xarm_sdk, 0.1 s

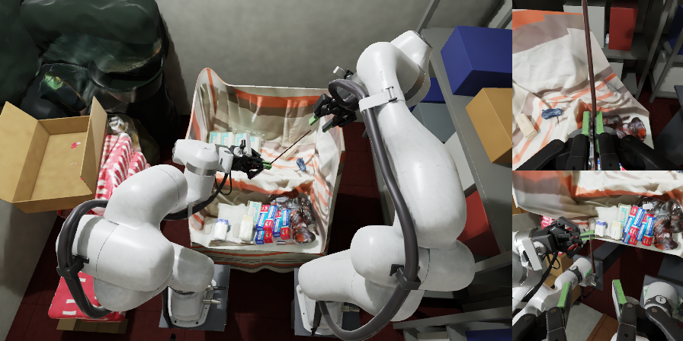R 406 -174 519, -10 56 -82, -1 -82 -57, 52. L 380 -23 306, 15 -89 -44, -99 -17 0, 9. Camera -193 -9 1240, 51 3 -86, 5 -100 0
right.set_servo_cartesian([406.4, -174.4, 519.3, -145.3, 4.9, 3.0])
right.set_gripper_position(484)
left.set_servo_cartesian([379.8, -23.4, 305.9, 179.8, -64.2, -80.2])
left.set_gripper_position(86)

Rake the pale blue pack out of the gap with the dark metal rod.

right.set_servo_cartesian([407.2, -174.1, 520.5, -145.3, 4.9, 3.1])
right.set_gripper_position(489)
left.set_servo_cartesian([379.3, -21.4, 305.8, 180.1, -64.2, -80.0])
left.set_gripper_position(4)
